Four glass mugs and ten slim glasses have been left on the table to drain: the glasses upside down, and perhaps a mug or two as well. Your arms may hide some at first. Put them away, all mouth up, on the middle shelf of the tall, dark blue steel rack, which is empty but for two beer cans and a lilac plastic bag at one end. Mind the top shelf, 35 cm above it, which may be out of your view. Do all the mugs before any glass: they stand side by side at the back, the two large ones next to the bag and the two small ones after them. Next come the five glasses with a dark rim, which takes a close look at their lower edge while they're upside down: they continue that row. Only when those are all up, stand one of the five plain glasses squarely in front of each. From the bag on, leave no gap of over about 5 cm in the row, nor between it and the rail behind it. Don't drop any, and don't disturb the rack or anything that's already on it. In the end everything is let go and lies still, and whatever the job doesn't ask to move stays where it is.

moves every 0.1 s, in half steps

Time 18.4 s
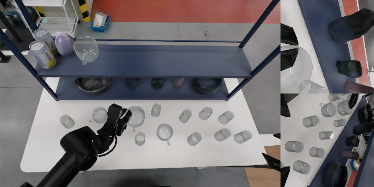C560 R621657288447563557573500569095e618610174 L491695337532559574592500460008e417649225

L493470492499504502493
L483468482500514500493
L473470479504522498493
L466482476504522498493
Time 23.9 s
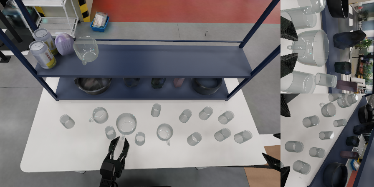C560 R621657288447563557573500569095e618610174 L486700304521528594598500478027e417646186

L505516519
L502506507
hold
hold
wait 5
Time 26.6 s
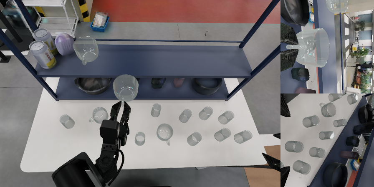C560 R621657288447563557573500569095e618610174 L486645327510528595599501489009e430654205

L422412571504480498491
L422432558503482500491e516502573
L439460539500486500491e494496556
L451470530503488500491
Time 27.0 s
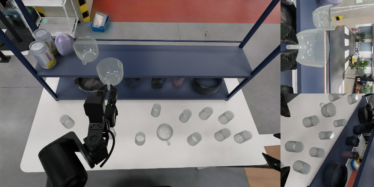C560 R621657288447563557573500569095e618610174 L474634337500528596600500500009e435656218

L475486513
L489492504
L497494500
L497494500
L497494500
L497494500
L498496499
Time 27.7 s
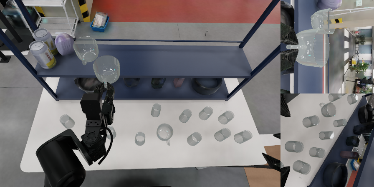C560 R621657288447563557573500569095e618610174 L472633338498528596600500502009e435656220

hold
hold
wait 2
L500502523
L499504544
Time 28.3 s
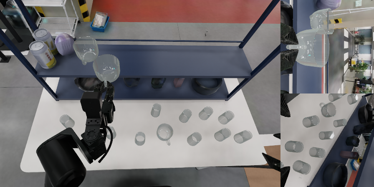C560 R621657288447563557573500569095e618610174 L471633341498528596600500502009e435655222

L498508577e481486564
L497508599e476478580
L492508605
L497508602
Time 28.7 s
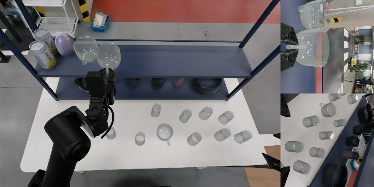C560 R621657288447563557573500569095e618610174 L471635359498528596600499502009e432652235

L498508584
L499508567e484476551
L502514540e475482529
L497522520
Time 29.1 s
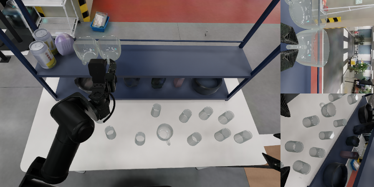C560 R621657288447563557573500569095e618610174 L471637371498527596600499502009e431648243

L501518506
L499508502
hold
hold
hold
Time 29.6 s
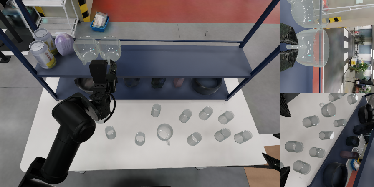C560 R621657288447563557573500569095e618610174 L471639371498527596600500502009e430648243

L499502502499502502519
L499502502499500502519
L497502500500500500516
L501506498500500500507
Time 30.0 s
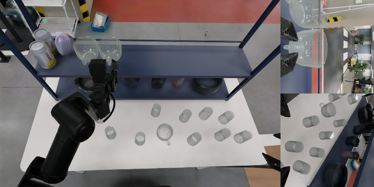C560 R621657288447563557573500569095e618610174 L471638371499527596600500502026e430648243

L501506498
L501504498
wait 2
L502500474
L501496450
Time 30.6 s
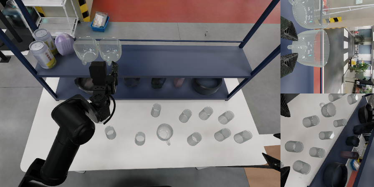C560 R621657288447563557573500569095e618610174 L471639368498527596600500502027e428648240

L498488415500504500500
L492484390503508500500
L459516393497532500523e372476388
L429554402490556503523e313424365
